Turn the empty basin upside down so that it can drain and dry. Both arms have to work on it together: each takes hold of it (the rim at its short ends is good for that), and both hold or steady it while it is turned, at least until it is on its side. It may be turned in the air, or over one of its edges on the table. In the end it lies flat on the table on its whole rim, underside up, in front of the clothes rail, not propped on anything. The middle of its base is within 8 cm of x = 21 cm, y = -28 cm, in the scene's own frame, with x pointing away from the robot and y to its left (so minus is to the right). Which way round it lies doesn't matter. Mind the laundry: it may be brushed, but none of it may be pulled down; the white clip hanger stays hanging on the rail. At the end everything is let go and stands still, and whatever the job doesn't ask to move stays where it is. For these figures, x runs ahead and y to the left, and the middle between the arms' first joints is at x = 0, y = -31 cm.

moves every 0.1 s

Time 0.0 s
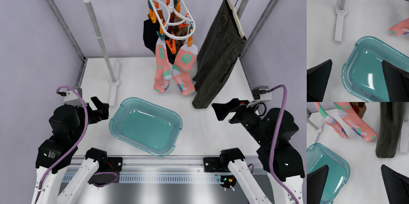C561 R561639325469522592591535522087 L434647329507537593596473503086

R492505501498500502460 L497507504498503496460
R483511502496501505460 L495513507496505493460
R475517502494501508466 L493520511495509489467
R479520507493508510494 L503520513496517486495
R485519512493515512500 L513520515497525483500
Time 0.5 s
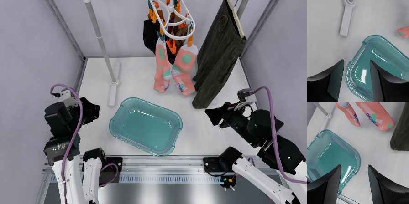C561 R550646322458529586587540529043 L426656332506546589591462513044

R484518513494516515500 L515518516499528482500
R480520510493515517500 L514518517500528481500
R479521507493514519500 L511518516501526481500
R478521503492513520500 L510519515502524481500
R477522500492511521500 L508518514502523481500
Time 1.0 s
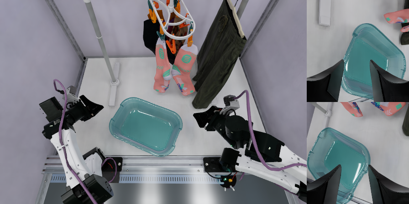C561 R540658322460534585582554516043 L427669338539549578578438500044

R479523497491511522500 L508518513502521482500
R479525495491510522500 L507518513502520482500
R481527492490509522500 L507519511502518481500
R481528490490509522500 L507518510503517481500
R484529488489509522500 L507517510503516481500
